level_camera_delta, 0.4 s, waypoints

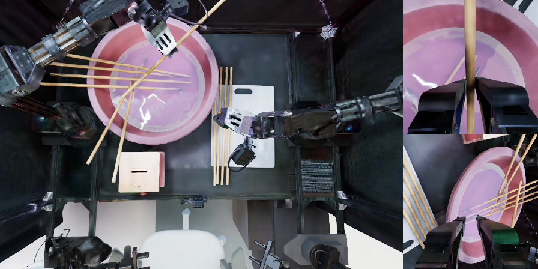R 61 601 101, -62 77 16, -75 -64 17, 14. L -91 627 335, 31 95 2, 57 -17 -80, 5. Camera 862, 2 100 9, 100 -2 0

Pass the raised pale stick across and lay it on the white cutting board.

R487452505502502518499 L544574487514472476495
